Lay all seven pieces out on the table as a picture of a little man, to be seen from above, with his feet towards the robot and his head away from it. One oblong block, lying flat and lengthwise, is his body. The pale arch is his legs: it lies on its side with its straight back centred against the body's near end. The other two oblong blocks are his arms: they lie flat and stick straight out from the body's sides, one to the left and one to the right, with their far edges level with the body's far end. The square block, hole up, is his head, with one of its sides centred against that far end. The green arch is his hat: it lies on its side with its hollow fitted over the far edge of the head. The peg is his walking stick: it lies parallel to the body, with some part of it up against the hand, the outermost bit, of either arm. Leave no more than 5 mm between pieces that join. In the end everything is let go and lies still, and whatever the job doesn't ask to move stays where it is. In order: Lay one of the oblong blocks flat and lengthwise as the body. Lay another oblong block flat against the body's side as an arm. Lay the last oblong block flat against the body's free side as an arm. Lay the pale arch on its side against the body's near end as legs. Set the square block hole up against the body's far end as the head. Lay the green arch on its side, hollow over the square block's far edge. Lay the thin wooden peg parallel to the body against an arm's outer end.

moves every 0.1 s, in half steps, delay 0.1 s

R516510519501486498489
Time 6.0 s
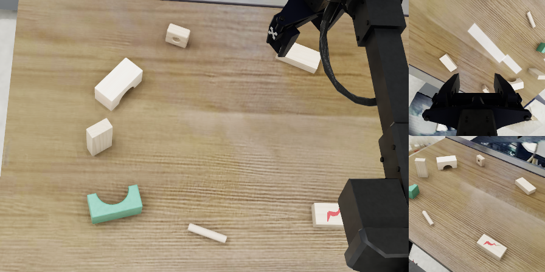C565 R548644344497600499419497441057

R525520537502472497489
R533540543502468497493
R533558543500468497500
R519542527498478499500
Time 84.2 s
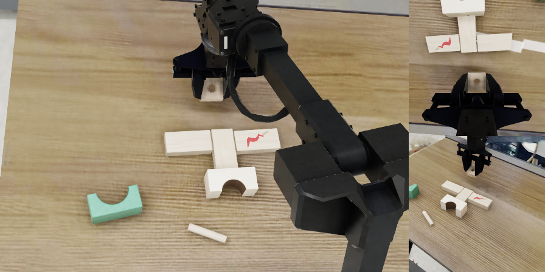C565 R530677343505599490400504492029

R523516480462498501490
R520524483472500501490
R517530488482500501490
R513526490486502499490
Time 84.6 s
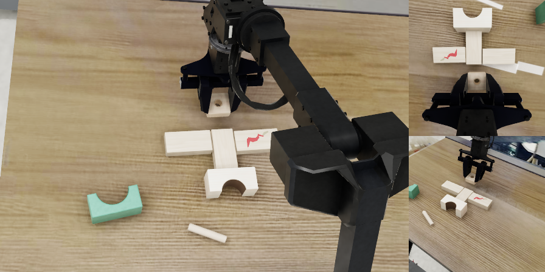C565 R532680339504596471401501488029

R510522490488502499490
R512518491490502500490
R508516493493502500490
R506518495497502498490
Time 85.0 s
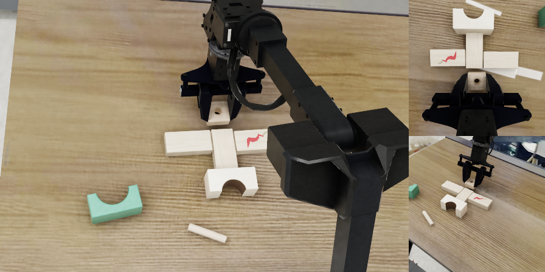C565 R532683338504594467401500487029

R503520492
R502518494498500499490
R504512498
R504510498
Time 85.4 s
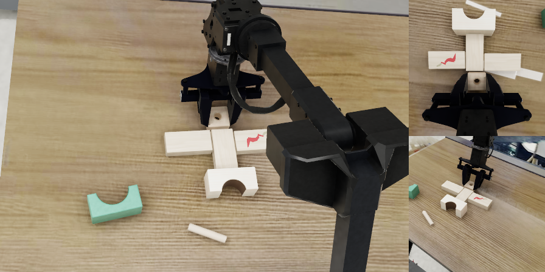C565 R533684337504594466401500487029

R506508499
R506508499
R506508499
R506508499
R504506498
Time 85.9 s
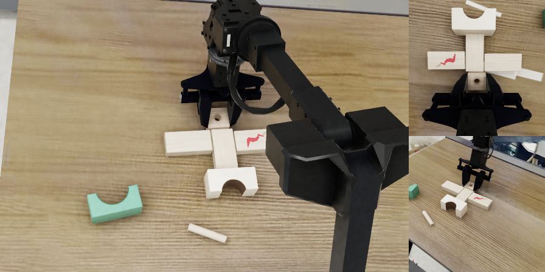C565 R533685337504594466401500487029

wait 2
R509496504503502500490
R515492506504502498490
R514494505
R511494506
R509494504
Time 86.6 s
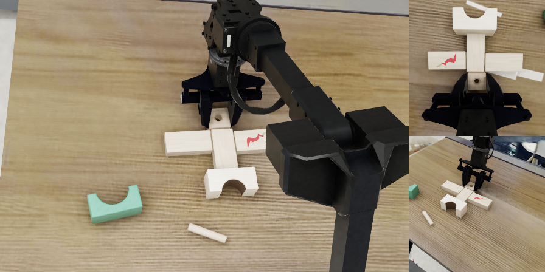C565 R533685337505594466401500487029

R508496503
R508494503503502500514
R505494504503500500513
R503496502502500501510
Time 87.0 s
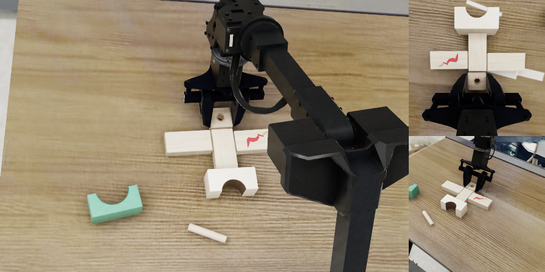C565 R534685337505594466401501488035

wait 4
R496498499
R488498499499502502500
R488470496500504500500
R488442496501506498500
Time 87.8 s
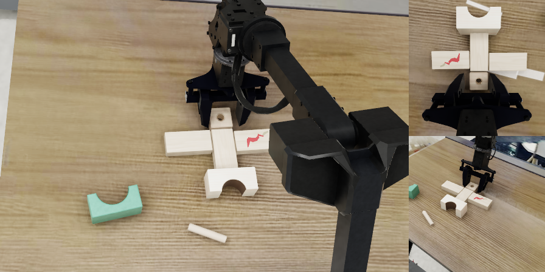C565 R534685337504594466401500488041

R475442483504520498505
R464458475508530496505
R457474467509532494500
R453478467511532496500
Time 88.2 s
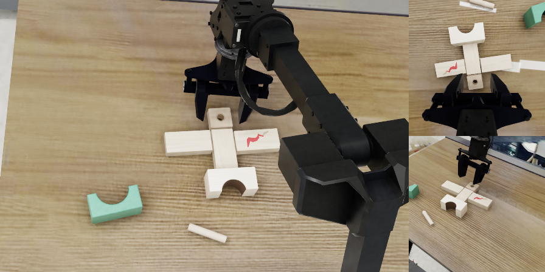C565 R532677334501595468400503505045

R453480467510532497500
R454484468508532496500
R453488467508532496500
R453490467508530496500
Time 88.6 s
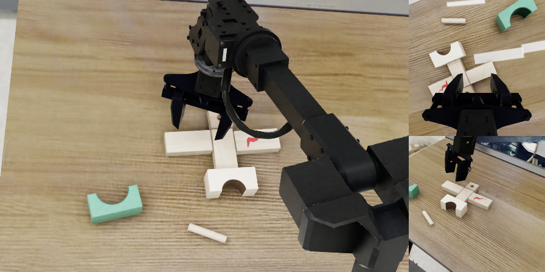C565 R525674329498596474405506531045

R453490467508530496500
R453490467508532496500
R454492465511530496500
R458494466512528494500
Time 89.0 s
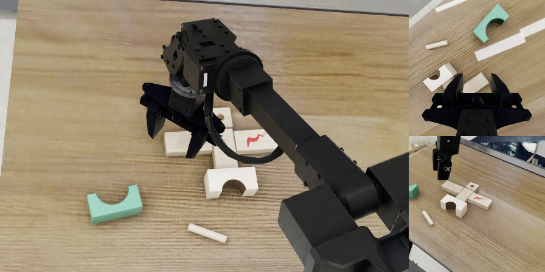C565 R517673323496598480416508554045

R457494465509528494500
R455496463509530494500
R455498463509530494500
R454498465508528496500
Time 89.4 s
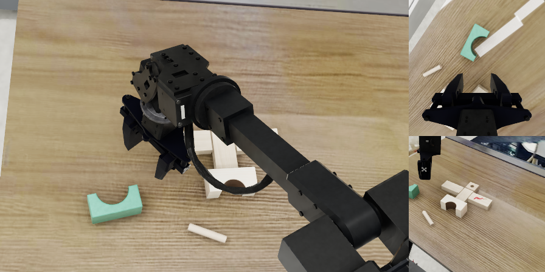C565 R510673317496599487433507574045

R455500463508528496500
R458502463509530494500
R459508464509526494500
R463510467506520495500
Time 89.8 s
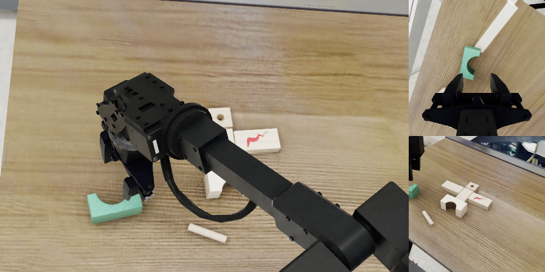C565 R503674312498600493453505588045

R470512470504516495500
R477512477502514497500
R482512481502510497500
R485512484502508497500
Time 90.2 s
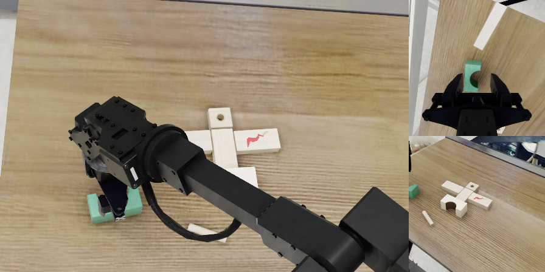C565 R499675308499600497465502594045

R485514484501506498500
R486514485500508497500
R486514485501508496500
R486512485502506497500
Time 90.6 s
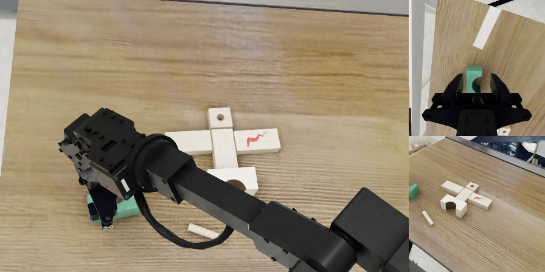C565 R497676307499600499472501596045

R488508489
R493506492
R496506495
R496504495
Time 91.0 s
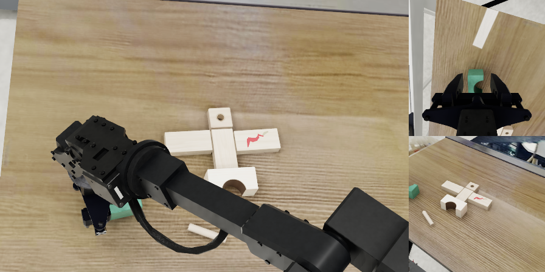C565 R496677306500600500473500596045

R496504495
R496502495
hold
hold
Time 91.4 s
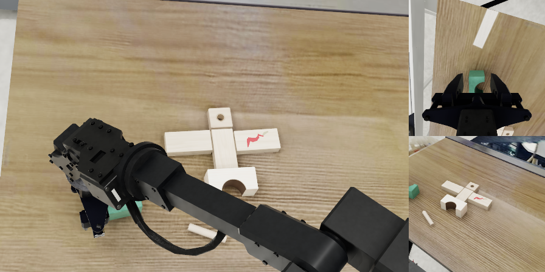C565 R495677305500600500473500596045

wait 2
R501514498
R500528497497498500500
R501536496
R501536498
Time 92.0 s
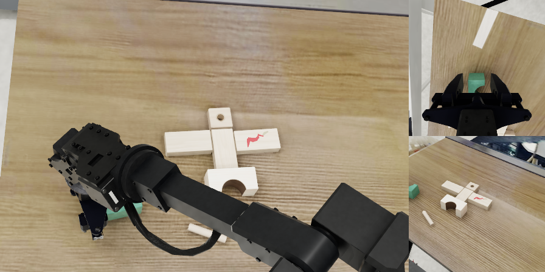C565 R495681305500600500473500596045

R501522498
R501514498
R500510497
R498508499499498502474
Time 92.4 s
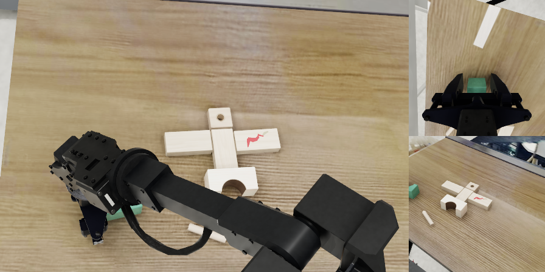C565 R495685305501600500473501596045

R500502500499500502474
R501500498500500500484
R500500500500498500491
R500500497499498502491
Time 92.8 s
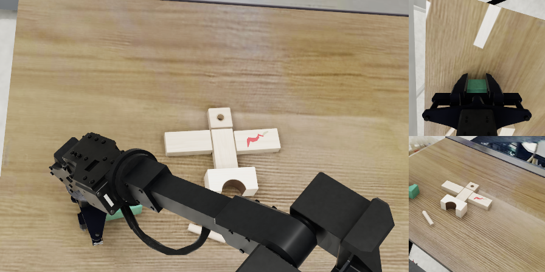C565 R495685305500600499473501596028

R500500497499500502491
R498480503
R495458504502498504490
R496466502
R496478505
R499490502
R498490503
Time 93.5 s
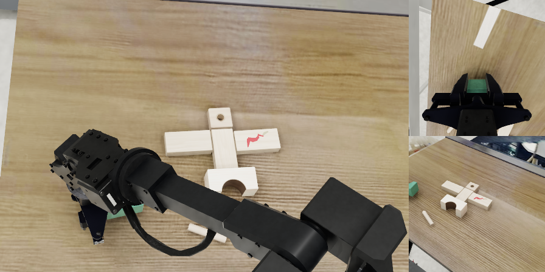C565 R495683305500600499473501596028

R498490503
R499490502
R499492502
R499496502
hold
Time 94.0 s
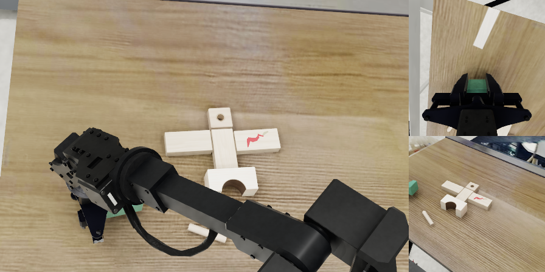C565 R495682305500600499473500596028

hold
hold
R510488510501486498490
R520476520500472500490
R522476524502468501490
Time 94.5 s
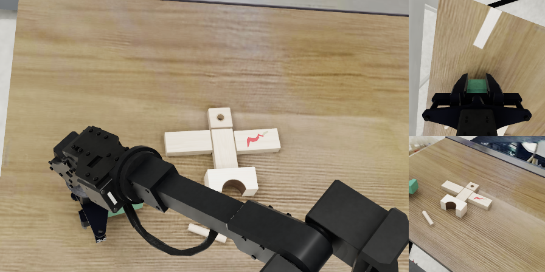C565 R495681305500600499464501593028

R527484528502470501490
R526488525500468500490
R526490525502466501490
R525492527502466501490
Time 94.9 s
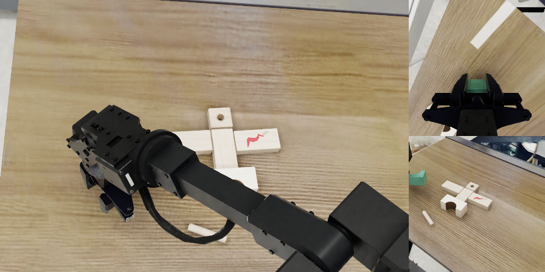C565 R500677309500600499440501580028

R525494524501468498490
R526494522500468500490
R525494524500466500490
R526500525500468500490
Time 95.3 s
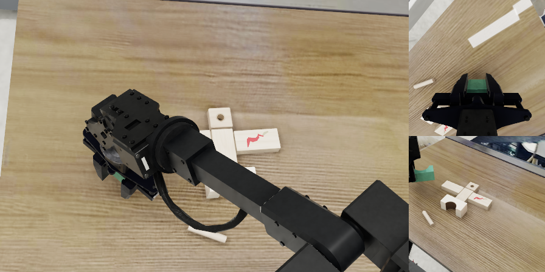C565 R504676312500600499420501560028

R529506522498468499490
R529504522498468499490
R527502523498468499490
R527502523498466499490
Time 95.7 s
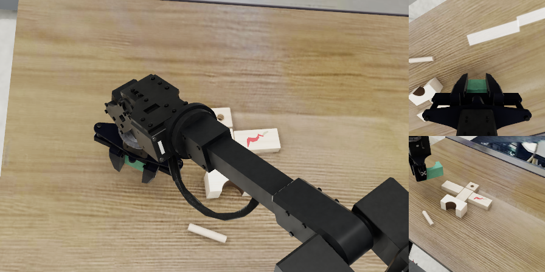C565 R508676316500600499407501537028

R526502522500466500490
R526502522500468500490
R527502523498468499490
R527504523498466499490
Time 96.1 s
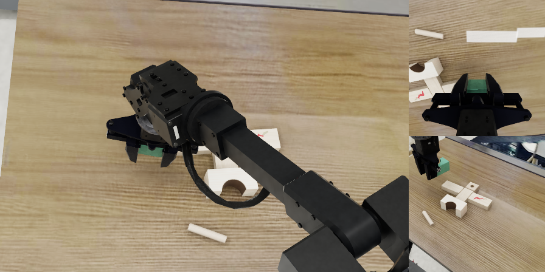C565 R512675320500600500400500510028

R529508522498466499490
R529508522498466499490
R529506522498468499490
R529506522498468499490
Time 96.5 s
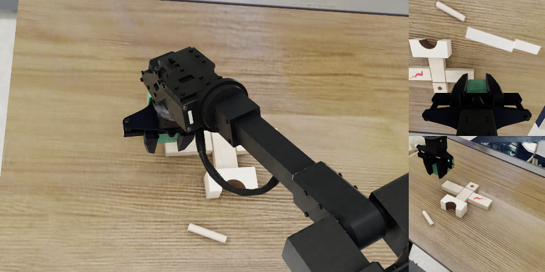C565 R516674324500600500402500481028

R530508520497466500490
R530508520497466500490
R529508522498468499490
R527508521497468498490
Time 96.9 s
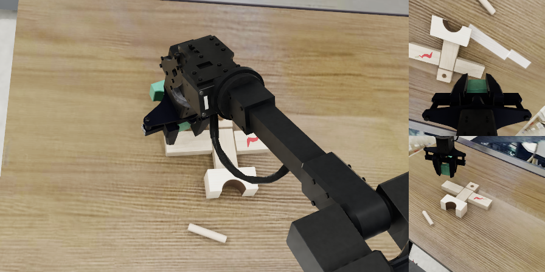C565 R520674328500600500411500455028

R528510519497466498490
R530510520498466499490
R530510520498466499490
R529508522498468499490
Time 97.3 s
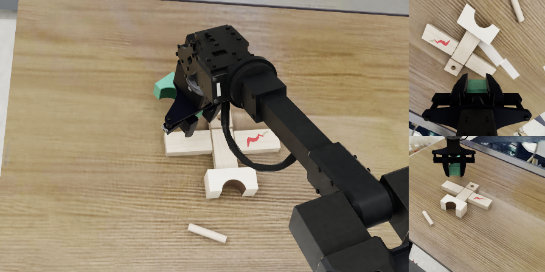C565 R525674331500600500427500432028

R528510519498468499490
R528512519498466499490
R530512520498466499490
R529512522498466499490
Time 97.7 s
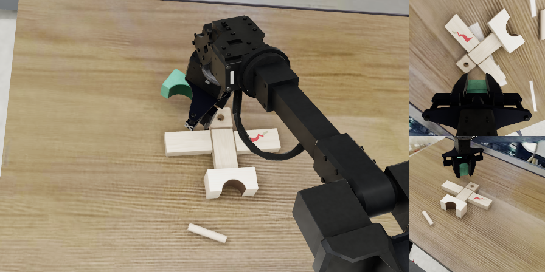C565 R529675335500600500448500415028

R530512520497466500490
R530512520497466500490
R530512520498468499490
R528514519498468499490
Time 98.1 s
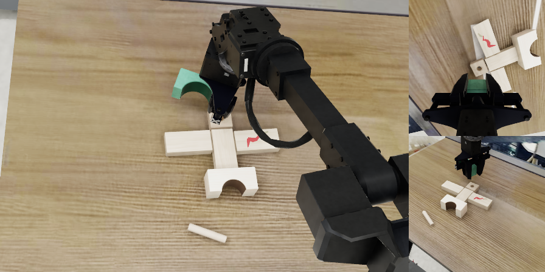C565 R533675339500600501474501404028

R530516517496466499490
R530520520498466499490
R530522523500468500490
R523528513500478500490
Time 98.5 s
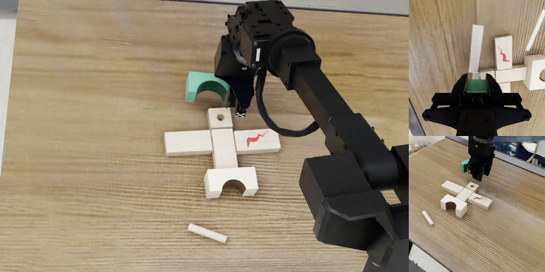C565 R537677343500600500501500400028

R518534503498490499490
R512534497498494499490
R512530494497496500490
R511524496497498500490
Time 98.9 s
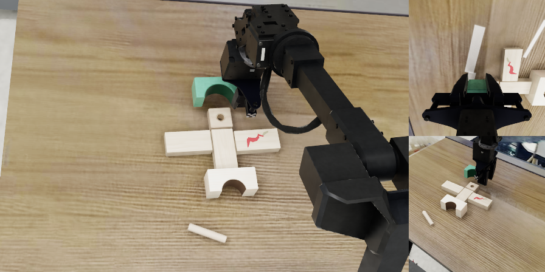C565 R540681344500600501511501401028

R506522495
R502522491498500499490
R500522490
R499520492498498499490
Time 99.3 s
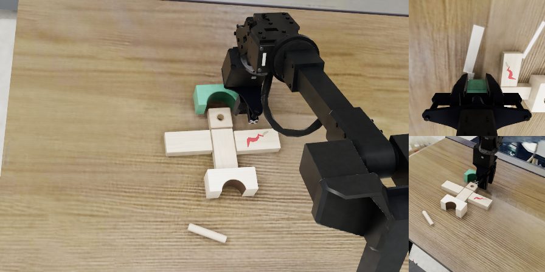C565 R540683343500600500512500401028

R499516494
R500512497
R501510498
R501512498
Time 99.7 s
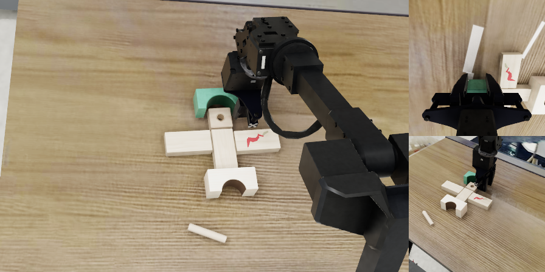C565 R540684342500600500512499401028

R501510498
R501510498
R500508497
R501506498
hold
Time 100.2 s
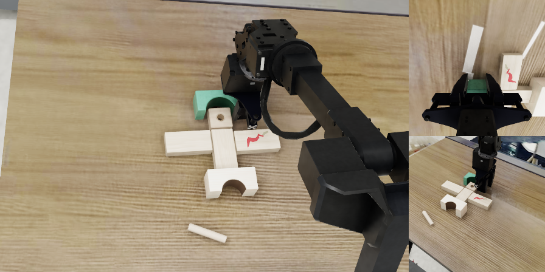C565 R540685342500600499512499401028

hold
hold
hold
R500500500500500500514
R500498500500500500513
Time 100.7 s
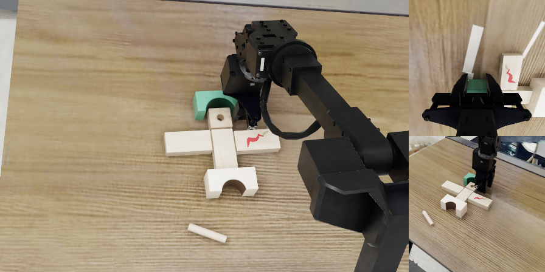C565 R540685342500600499512499401030

R500500500500500500510
hold
hold
hold
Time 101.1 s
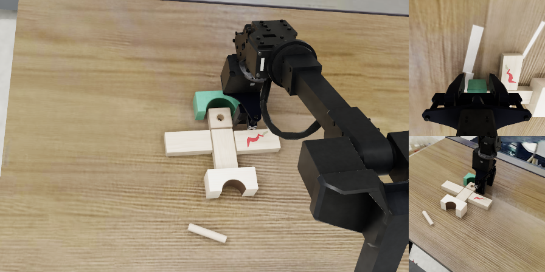C565 R540685342500600499512499401040

hold
R499494502
R499488504502500501500
R505456504503502500500
R511426506502504497500
R502406484501508498500
R491398466503508500500
R484430445504516501487
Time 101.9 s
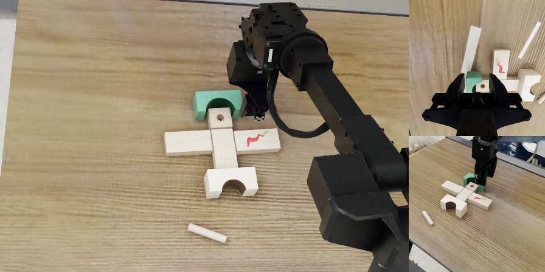C565 R541674340501600498510497401040

R481464433506520502487
R477482425505520504491
R484484458506512502500
R485490456504510501500
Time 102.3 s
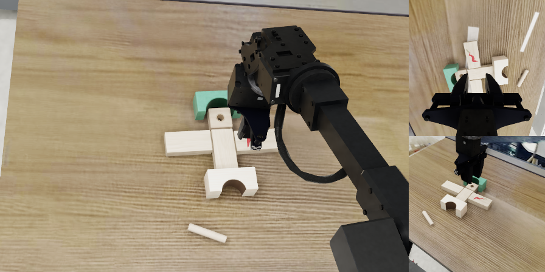C565 R539668328501600498497498400028

R486500442503518502500
R483502427502518501500
R485496454504512501500
R485504454504510501500
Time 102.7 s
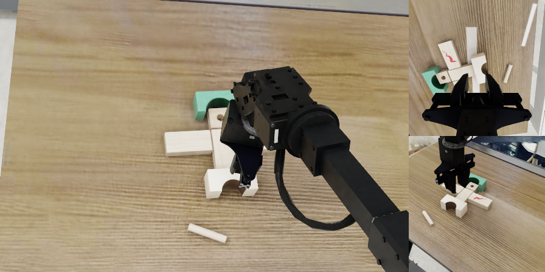C565 R537670317501600498486498401028

R485514444503516502500
R487520435502516501500
R487510458503510502500
R489516472502506501500
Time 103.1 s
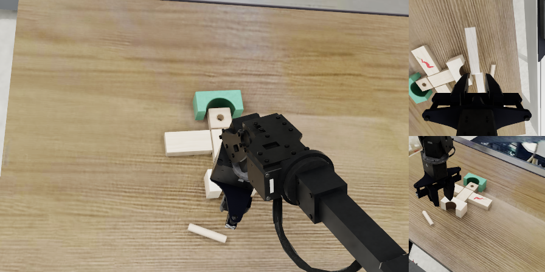C565 R535673306501600498476499403028

R491522478502506501500
R493524477500506500500
R494520481
R495518486
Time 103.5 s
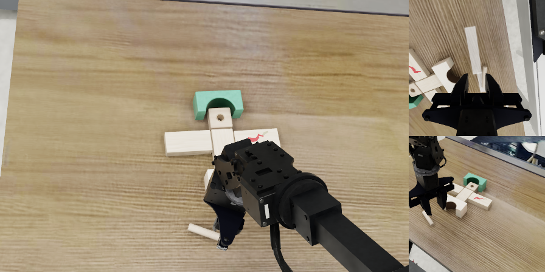C565 R534677302500600500472500404028

R496514489500504500500
R496514489
R496512489
R497514488498502499500
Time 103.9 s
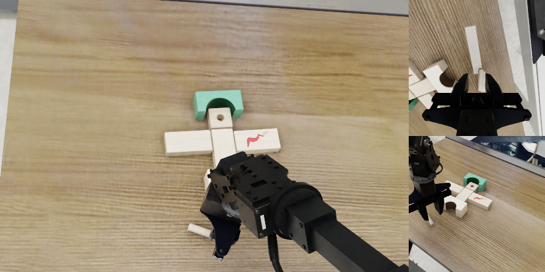C565 R534680300500600501470501404028

R497512490498504499500
R498508493
R498504496
hold
